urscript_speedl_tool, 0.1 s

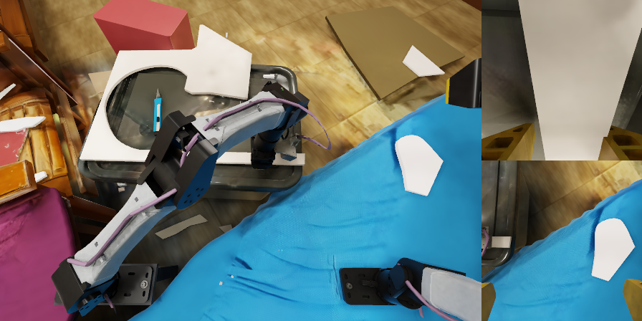R 365 245 220, -2 88 47, 100 2 1, 94. L 52 588 279, -14 99 -2, 0 -2 -100, 42. Camera 1059, 0 91 41, 100 0 0

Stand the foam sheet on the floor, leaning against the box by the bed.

speedl(in_tool([0.000, 0.000, 0.000, 0.00, 0.00, 0.00]), a=5) # right
rq_move(0) # right
speedl(in_tool([-0.003, 0.005, -0.004, 0.00, 0.00, 0.00]), a=5) # left
rq_move(255) # left
